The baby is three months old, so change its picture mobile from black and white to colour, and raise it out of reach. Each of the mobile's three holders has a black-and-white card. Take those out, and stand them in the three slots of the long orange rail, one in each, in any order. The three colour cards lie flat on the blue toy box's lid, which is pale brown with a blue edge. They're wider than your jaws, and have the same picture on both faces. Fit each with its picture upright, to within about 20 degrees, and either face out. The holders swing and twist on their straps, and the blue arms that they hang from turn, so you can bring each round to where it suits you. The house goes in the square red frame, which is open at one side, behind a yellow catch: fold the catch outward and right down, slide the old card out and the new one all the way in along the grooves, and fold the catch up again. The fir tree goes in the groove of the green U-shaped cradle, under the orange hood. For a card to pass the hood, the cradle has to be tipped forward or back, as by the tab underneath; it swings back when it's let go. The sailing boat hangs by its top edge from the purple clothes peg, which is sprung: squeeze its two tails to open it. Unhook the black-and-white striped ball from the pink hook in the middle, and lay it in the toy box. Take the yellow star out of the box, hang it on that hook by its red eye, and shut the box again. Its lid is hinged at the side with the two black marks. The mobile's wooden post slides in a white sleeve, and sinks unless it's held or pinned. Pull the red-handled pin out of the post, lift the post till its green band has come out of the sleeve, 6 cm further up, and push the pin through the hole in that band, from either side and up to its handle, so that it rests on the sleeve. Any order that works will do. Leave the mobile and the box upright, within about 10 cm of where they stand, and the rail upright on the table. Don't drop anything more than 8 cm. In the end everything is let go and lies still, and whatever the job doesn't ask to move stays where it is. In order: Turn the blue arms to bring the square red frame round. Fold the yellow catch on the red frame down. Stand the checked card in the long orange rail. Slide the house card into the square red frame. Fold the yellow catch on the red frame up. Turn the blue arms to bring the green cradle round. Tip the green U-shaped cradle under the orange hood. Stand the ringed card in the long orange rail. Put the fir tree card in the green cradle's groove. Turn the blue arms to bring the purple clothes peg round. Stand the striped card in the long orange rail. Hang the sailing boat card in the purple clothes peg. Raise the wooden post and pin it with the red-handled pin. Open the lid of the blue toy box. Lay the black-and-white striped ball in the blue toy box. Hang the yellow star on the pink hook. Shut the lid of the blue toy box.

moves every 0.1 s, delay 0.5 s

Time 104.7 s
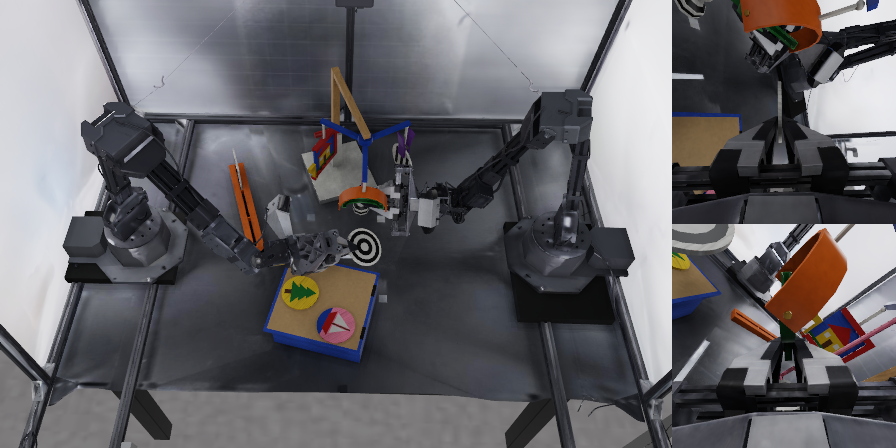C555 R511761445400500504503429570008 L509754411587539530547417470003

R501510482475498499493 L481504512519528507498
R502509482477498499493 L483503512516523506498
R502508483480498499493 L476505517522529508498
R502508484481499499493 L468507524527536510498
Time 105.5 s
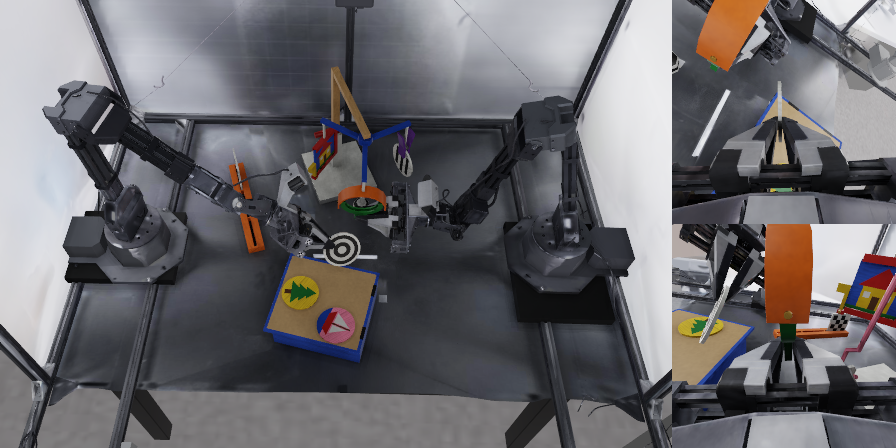C555 R510765437400499504504490599008 L497761417581558488513462408003

R503506494501498498522 L462505541522529512498
R503506494 L460504544522529513498
R518507494501498498500 L460500548521528514498
R534506494501498498500 L459499550520528515498
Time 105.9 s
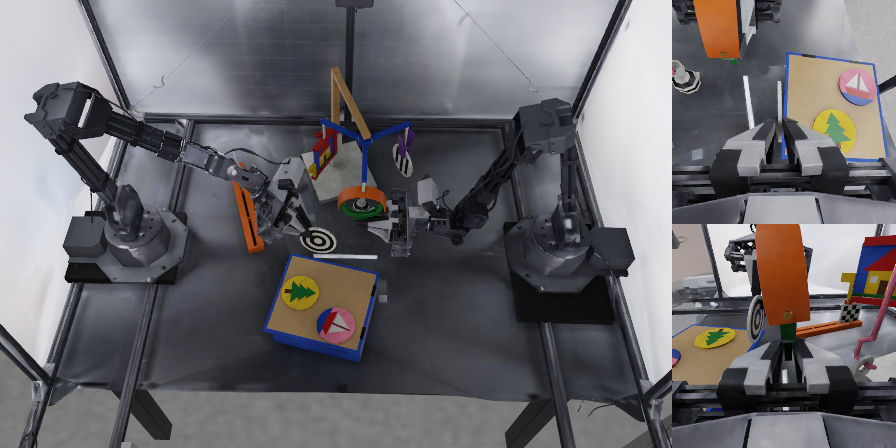C555 R510765436400499504504500600014 L484765428564574477471495404003

R544506487501497495513 L457498552519528517498
R547507481500495492513 L457497553518528518498
R542514462498490484507 L458500551516527519498
R536520449498486477500 L460504550514525520498
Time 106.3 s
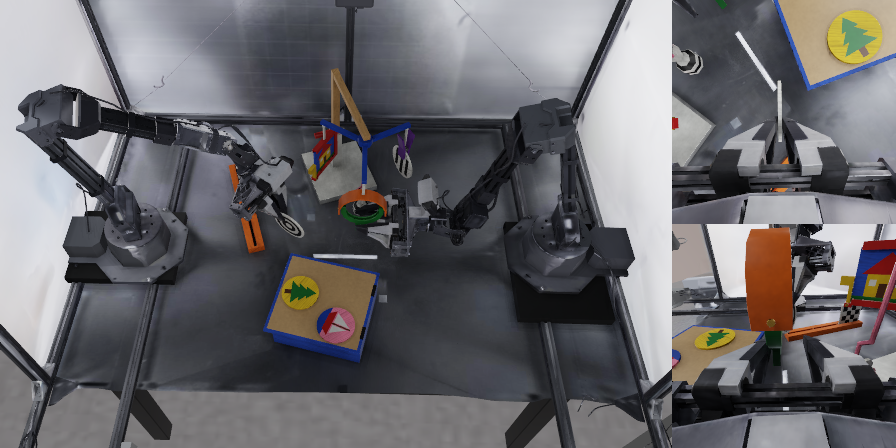C555 R511765436400499504504500600035 L468769443540589481435513425003

R518523443499483474500 L474513534509516514498
R504524445501482474500 L488521520504507507498
R486519453503485475500 L498517507
R474514456504487477500 L500510502
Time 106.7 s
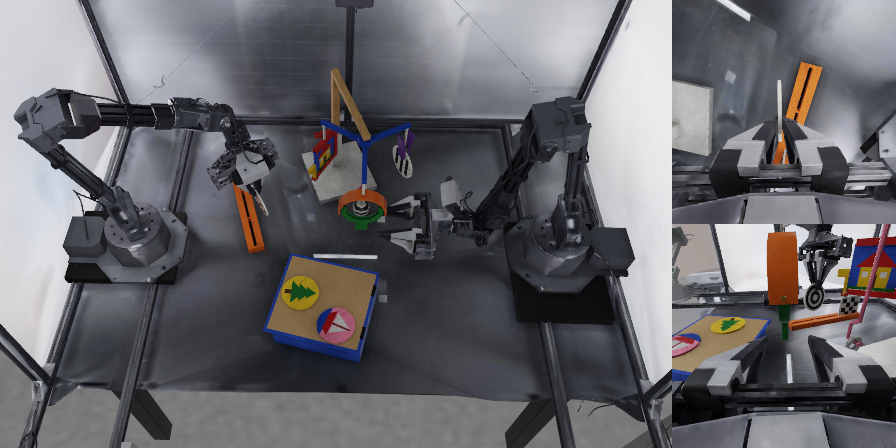C555 R525766431400505500500502600048 L451770461514599493409510459003

R466509463505490477500 L500504500
R462506469506492477500 L500503500
R454505477507497475500 L500502499
R447503482508500473500
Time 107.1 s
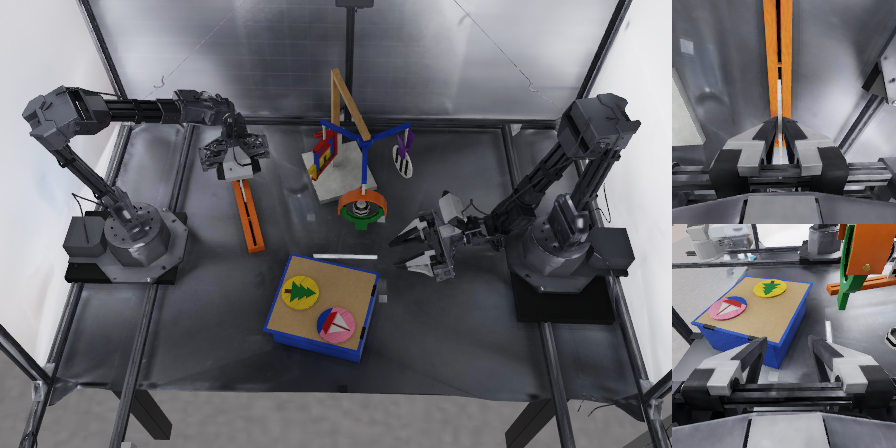C555 R527772413407533482483507598048 L444775470501600501403501475003

R456502487506501477500 L501502499
R469501492505501483500
R471501496504503485500
R467500498504505484500
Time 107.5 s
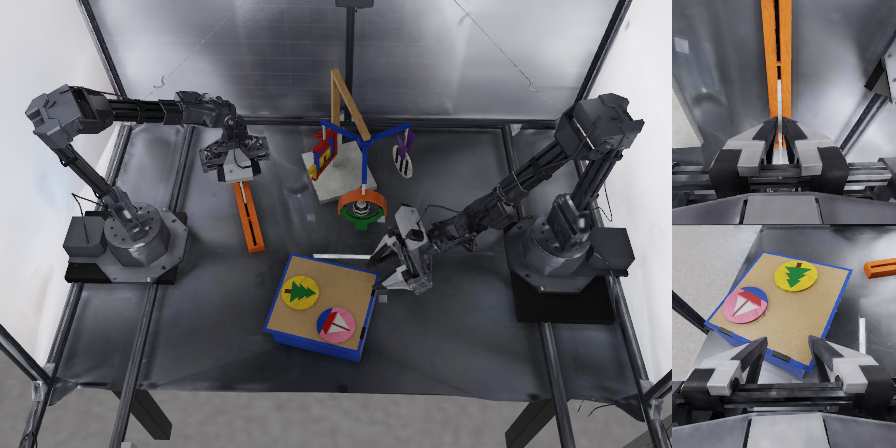C555 R512773403421558478479509597048 L444776470500600501403501475003

R465499500505506484500
R465498503505506484500
R467499504505506485500
R467497505505507487500
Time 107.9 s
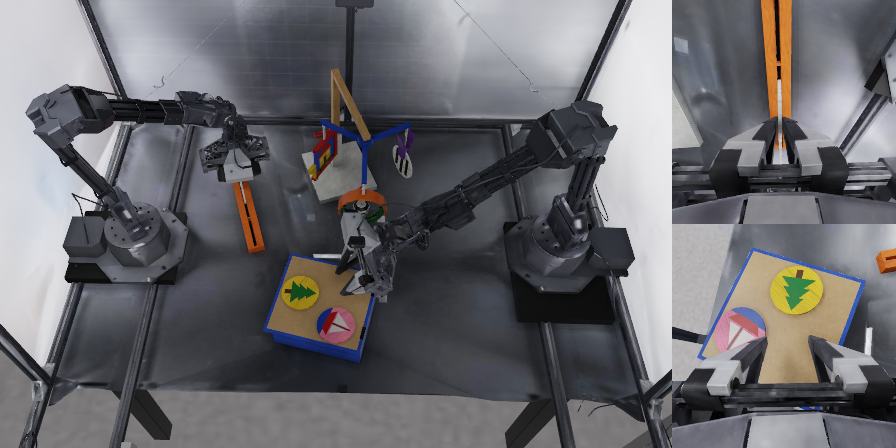C555 R499772400437576483486510598048 L444776470500600501403501475003

R468496506505507490500
R469496506506506492500
R469494506506506494500
R469493507506505496500
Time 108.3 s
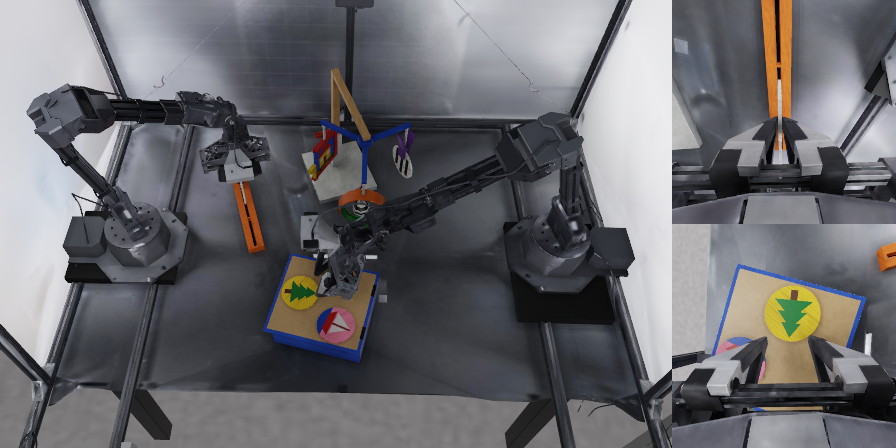C555 R487772399452587491496509600048 L444777470500600500403500474003

R480493506505503498500
R491493505503501500500
R497493504
R498493503
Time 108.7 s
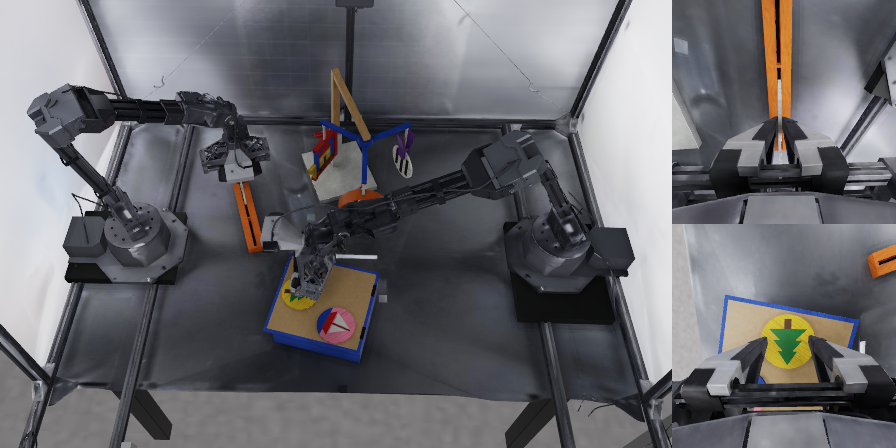C555 R475772401462592499506504600048 L444777470500600500403500474003

R498493503
R498493503
R499495503
R499494503
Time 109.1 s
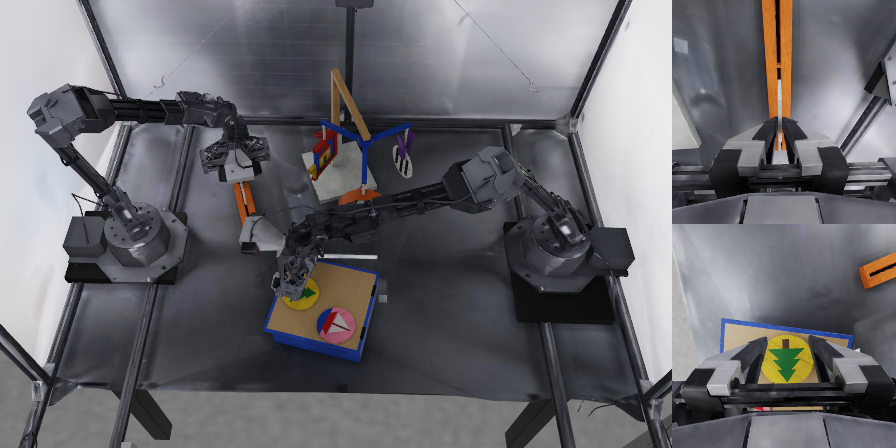C555 R471772401464593503510501600048 L444777470500600500403500474003

R499494503
R499494503
R499494503
R499494503
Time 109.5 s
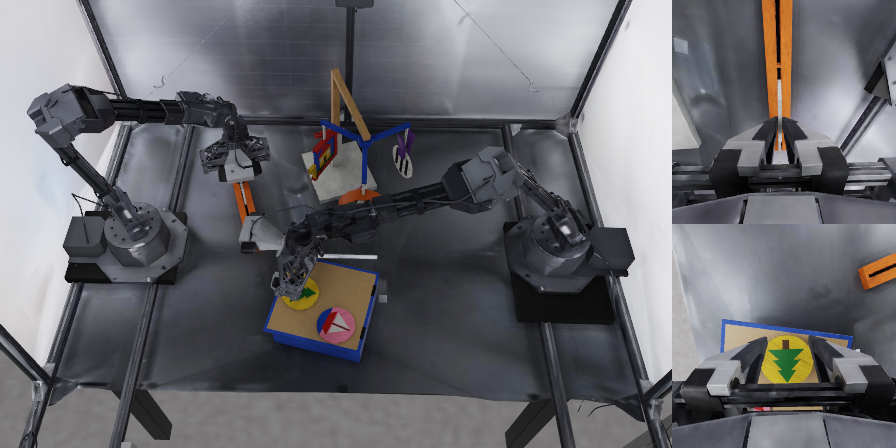C555 R471772402464593503510501600048 L444777470500600500403500474003

R499495503
R499495502
R500497500
R500497500
R500497500
R500497500
R499497500
R500497500
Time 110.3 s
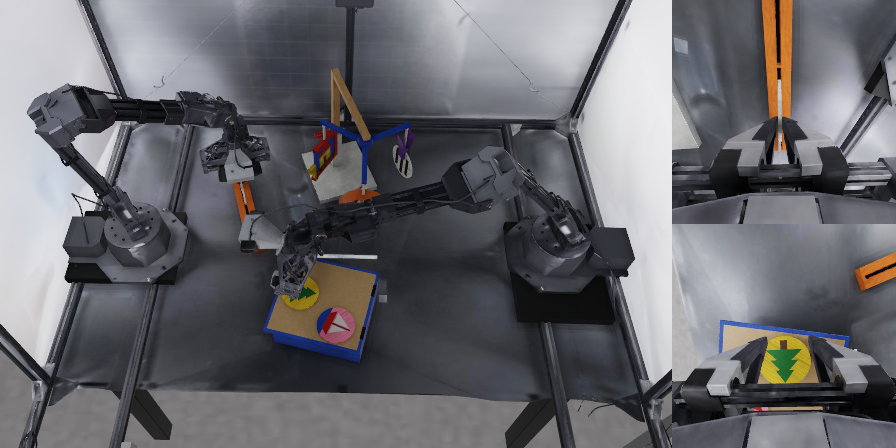C555 R470771402463593504509500600048 L444777470500600500403500474003

R500497500
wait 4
R500498500
R500497500 L500502500500499501498
R500497500 L500505500
R500497500 L500508499500499502498
R500497500 L500509499499499502498
R499497500 L499507498
L499504498
R500498500 L499503498
R500498500 L499502498
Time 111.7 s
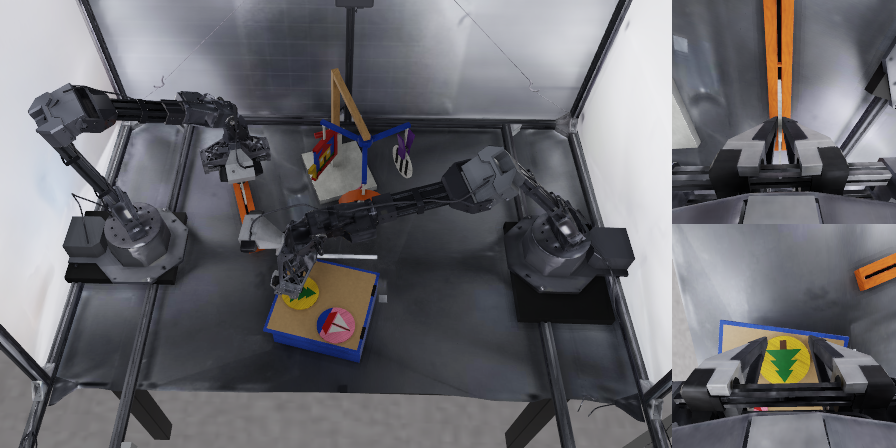C555 R470771402463593504509500600048 L445777471500600500404500472003

hold
L499501499
L499501499
L499501499
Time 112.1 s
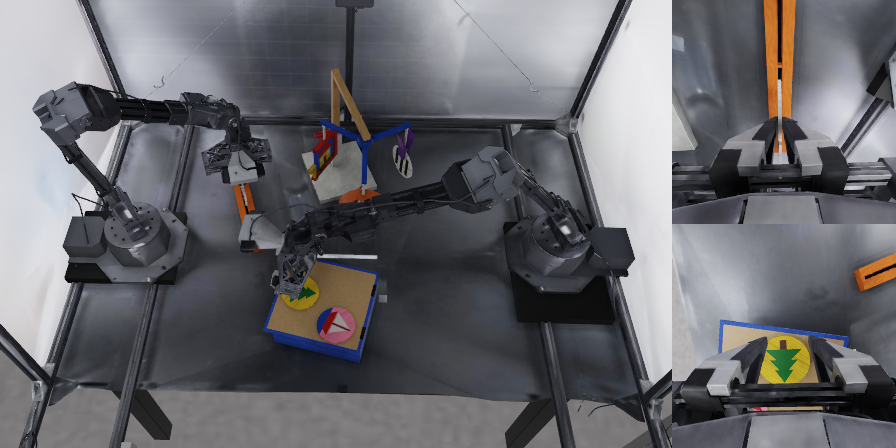C555 R470771402463593504509500600048 L445779471499600500404499472003

L500501499
L499502498
L499501499
hold
L499501499
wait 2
L499496498
L498491497500500501498
L499494498
L500499499
L501503500
L500505500
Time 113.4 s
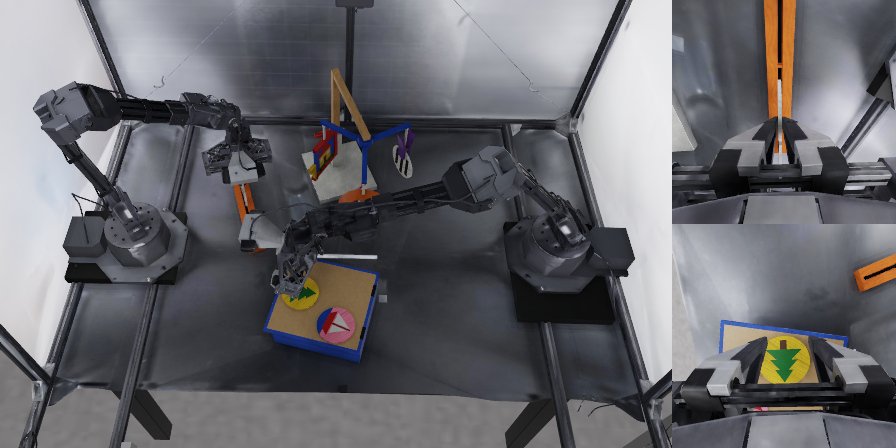C555 R470771402463593503509500600048 L445779470498600499404498472003

L498505499
L497505497
L496504497
L496504497
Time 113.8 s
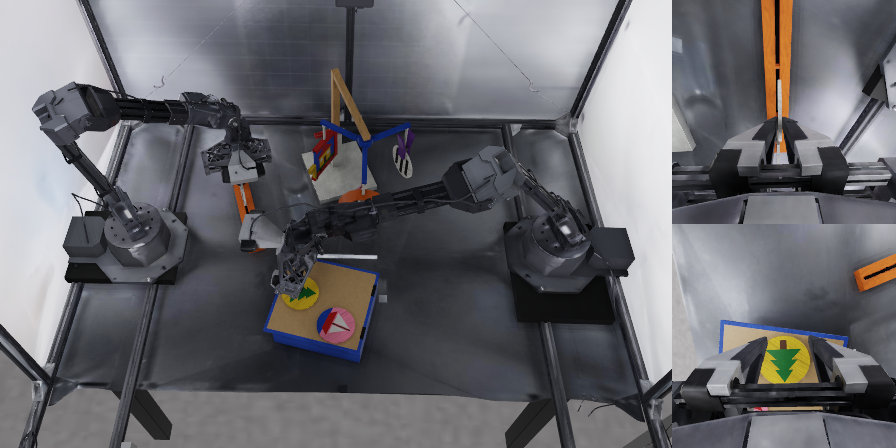C555 R470771402463593503509500600048 L445778470498600500404498472003

L496503497
L496503497
L496503497
L496503497
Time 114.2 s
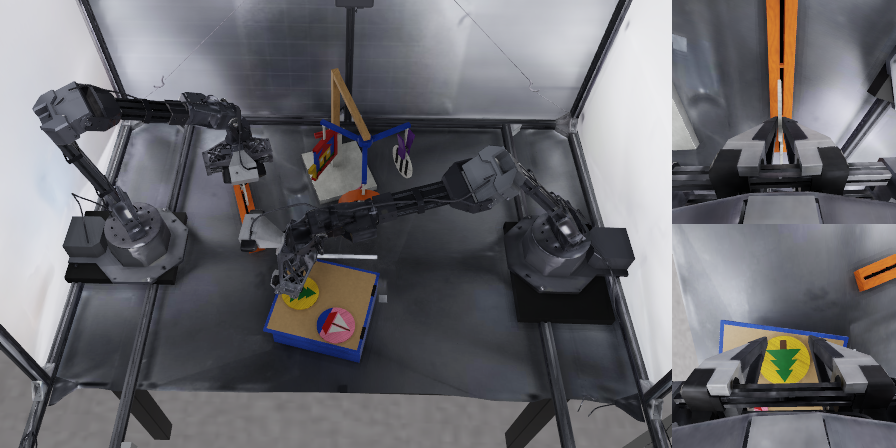C555 R470771402463593503509500600048 L445778470499600500404499472003

L496503497
L497502499
L498501499
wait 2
L500503501
L499507502
L499509501
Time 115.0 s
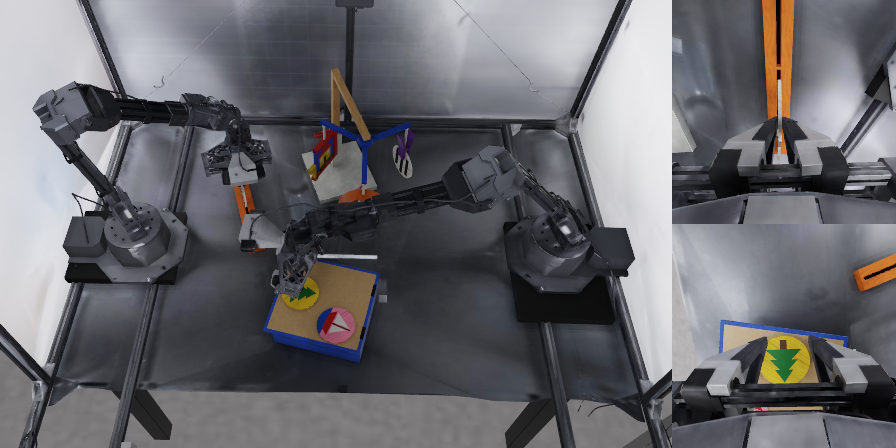C555 R470771402463593503509500600048 L444779470498600500404498472003

L500509501
L500506501
L499507500
L499507500
L499508500
L499508501
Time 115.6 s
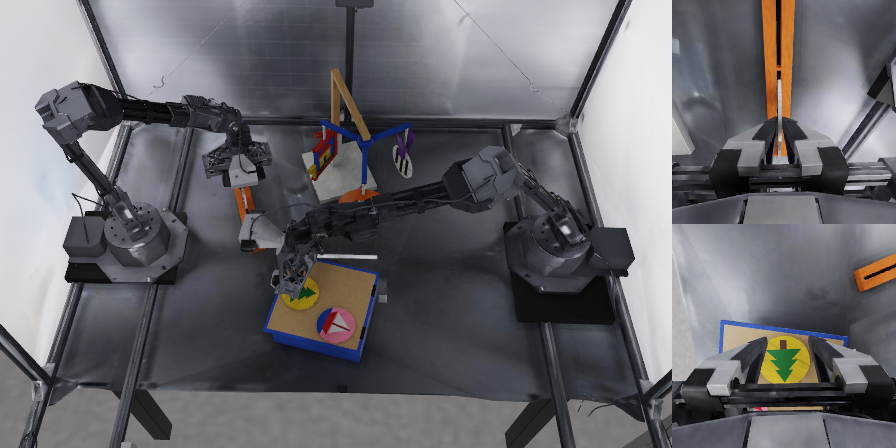C555 R470771402463593503509500600048 L445781470498600500404498472003

L499506501
L499504500
L499502500
hold
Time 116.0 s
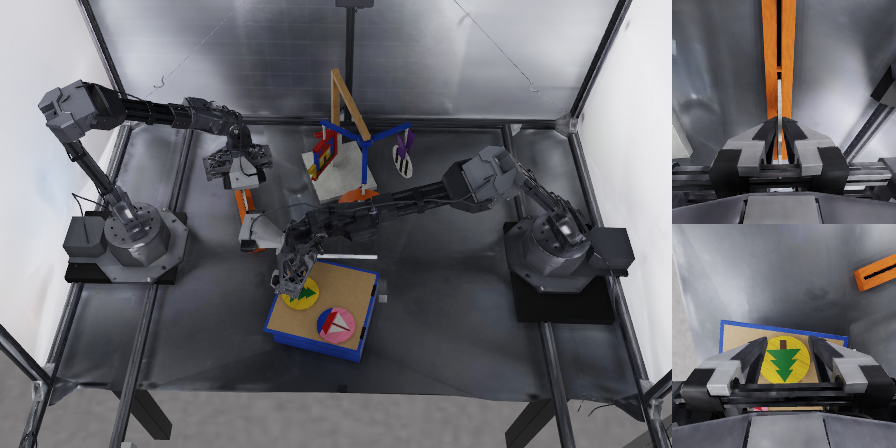C555 R470771402463593504509500600048 L445783470498600500404498472003

hold
hold
hold
hold
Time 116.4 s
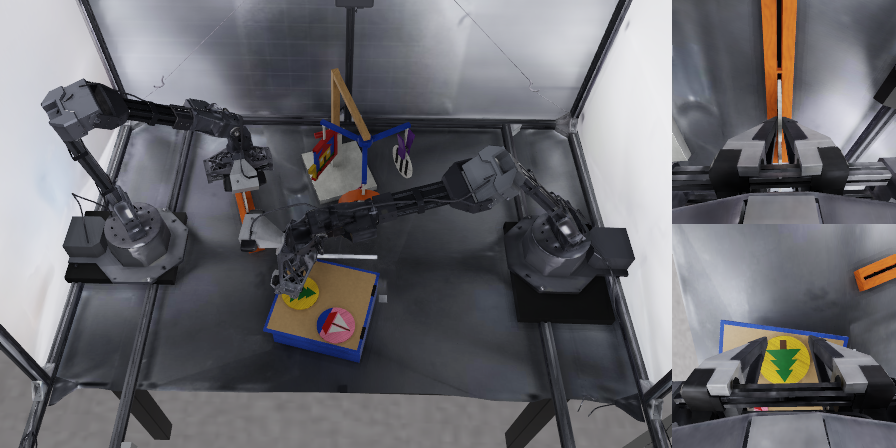C555 R470771402463593504509500600048 L445785470498600500404498472003

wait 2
R499509497 L499501500500500501522
R499518497 L500500500500500500522
R500526496 L500500500500500500515
R500530495
R501531496 L502480500
R501531496 L503461499500499499500
R502524497 L521460492504491487513
R502518496 L538470483508483476513
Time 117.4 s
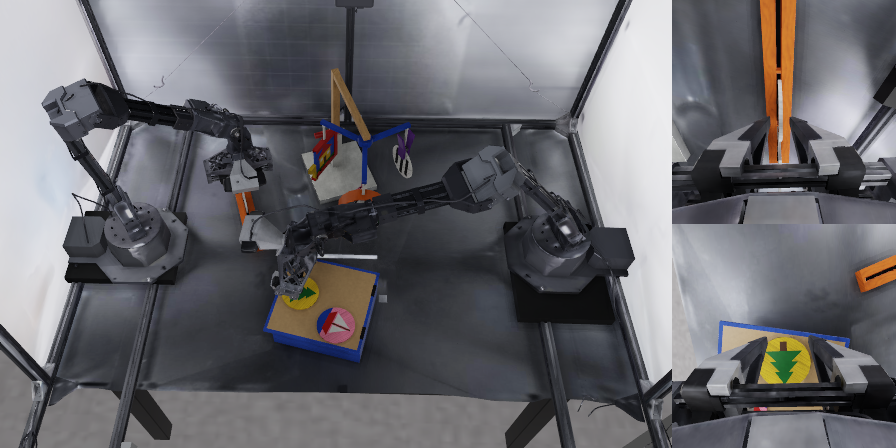C555 R470773402462592503509500600048 L444785470498600500404498472023

R502514497 L551485476507480468507
R502513496 L554496471504480466500
R511513496 L553500472499479465500
R520513496 L553499472495480464500
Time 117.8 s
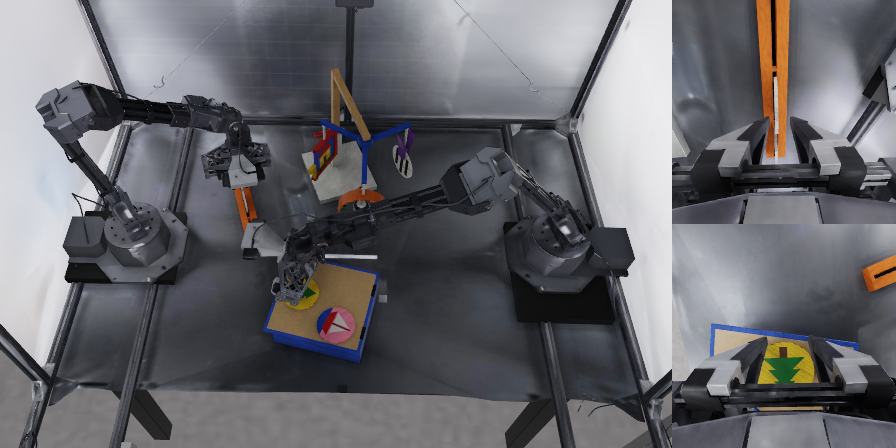C555 R470779402461592503509500600048 L445778469499600500405499468029

R526508496 L548497475491481465500
R529507496 L544496476489483467500
R530507496 L540496476484484468500
R530509496 L540494475481486467500
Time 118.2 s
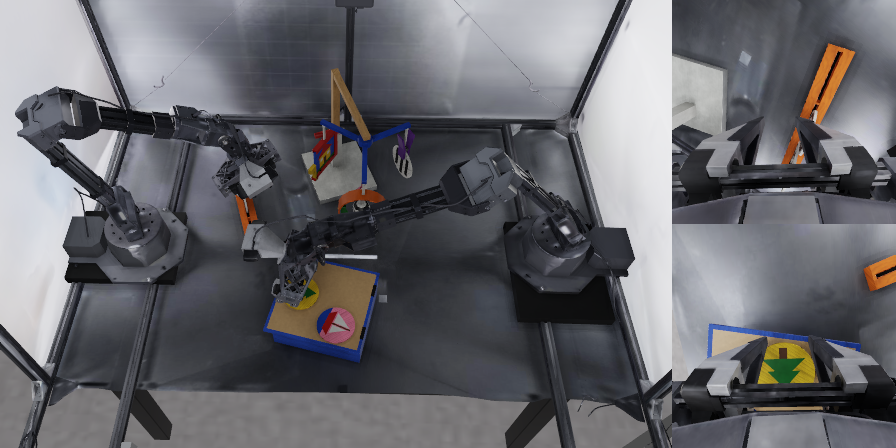C555 R471781402462593504510500600048 L462776460535593510425535444036

R530509496 L535492476479488468500
R530509496 L531489477479491469500
R530510497 L526486477478494470500
R530510497 L523486478477495471500
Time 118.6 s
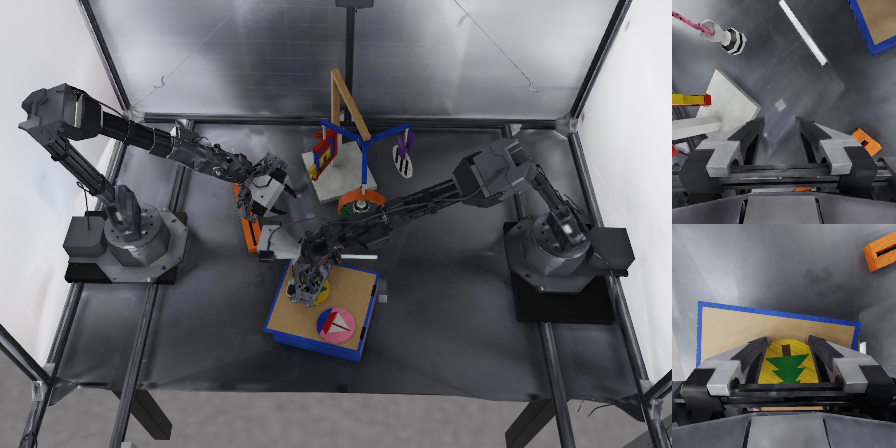C555 R479781403462592504510500600048 L477776451567574511458549424036

R530511497 L519485480478498472500
R531511497 L517484479478500472500
R531511497 L515484480479502472500
R530512498 L513484480481504472500
